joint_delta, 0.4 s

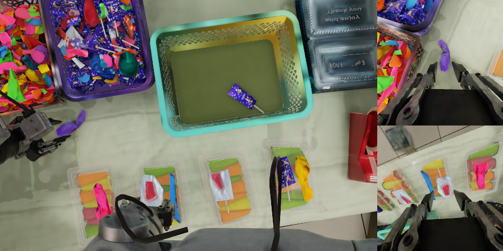R joints 27 84 -79 89 -5 -9 -72, 422 81 87, 13 -3 -99, 25 97 0, 52. L joints -28 -53 109 -56 -71 5 43, 607 262 15, 16 -39 -91, -92 -39 0, 37. Camera 506 -12 783, 7 -1 -100, -19 -98 0

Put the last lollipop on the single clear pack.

R508437535520544385492501 L511503481506512505503499
